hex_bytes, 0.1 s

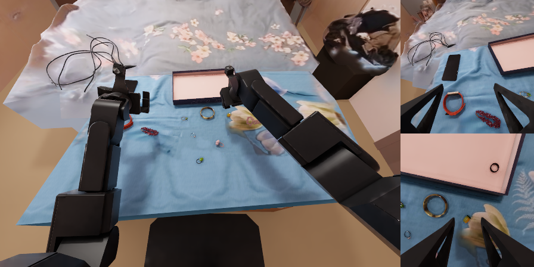R 119 490 432, -11 94 31, 95 1 30, 50. L -238 411 399, -8 53 84, 99 16 -1, 99. Base. Camera 550, 0 86 51, 100 0 0

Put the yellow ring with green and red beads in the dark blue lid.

7BC7F38357F77DC7F87CD800800800800800800020800800800
